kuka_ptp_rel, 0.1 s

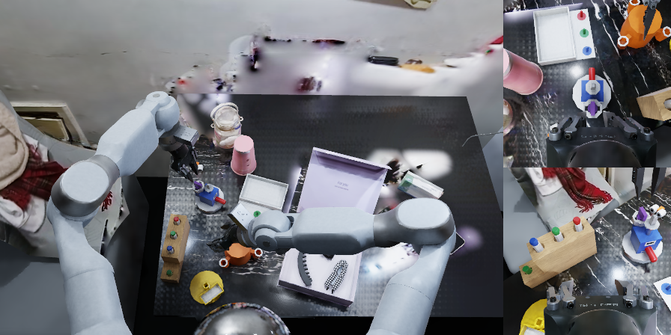R joints 18 64 -85 105 103 -25 22, 426 101 107, 25 53 -81, 83 -55 -11, 66. L joints -27 -65 96 -47 -39 -9 71, 609 177 134, -10 -23 -97, -92 40 0, 27. Camera -31 -5 1344, 49 0 -87, 3 -100 1

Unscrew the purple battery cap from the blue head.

R: PTP_REL {A1 -0.41, A2 -0.71, A3 -0.80, A4 -1.41, A5 -3.92, A6 2.85, A7 -3.87}
R: GRIP(73.7)
L: PTP_REL {A1 0.00, A2 -0.03, A3 -0.01, A4 0.05, A5 -0.01, A6 0.01, A7 0.01}
L: GRIP(28.1)
